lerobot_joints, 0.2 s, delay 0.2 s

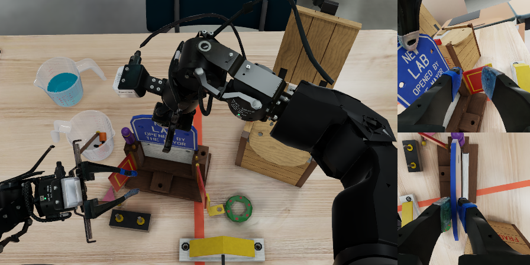R joints 70 10 -74 73 68 20 -77, 322 58 226, 6 31 -95, 98 -18 0, 5. L joints -20 -59 63 73 -1 -23 -67, 222 106 201, 19 -98 -5, -93 -17 -32, 22. Camera 1 2 865, 43 0 -90, 0 -100 0
{"right_j1.pos": 70.0, "right_j2.pos": 10.2, "right_j3.pos": -73.7, "right_j4.pos": 73.4, "right_j5.pos": 67.8, "right_j6.pos": 19.7, "right_j7.pos": -76.9, "right_grip.pos": 5, "left_j1.pos": -20.1, "left_j2.pos": -59.0, "left_j3.pos": 63.1, "left_j4.pos": 73.1, "left_j5.pos": -1.0, "left_j6.pos": -22.7, "left_j7.pos": -67.4, "left_grip.pos": 24}

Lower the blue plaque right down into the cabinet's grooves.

{"right_j1.pos": 68.8, "right_j2.pos": 9.5, "right_j3.pos": -74.6, "right_j4.pos": 71.5, "right_j5.pos": 66.4, "right_j6.pos": 20.8, "right_j7.pos": -75.0, "right_grip.pos": 0, "left_j1.pos": -20.1, "left_j2.pos": -59.1, "left_j3.pos": 63.1, "left_j4.pos": 73.1, "left_j5.pos": -1.1, "left_j6.pos": -22.7, "left_j7.pos": -67.4, "left_grip.pos": 25}
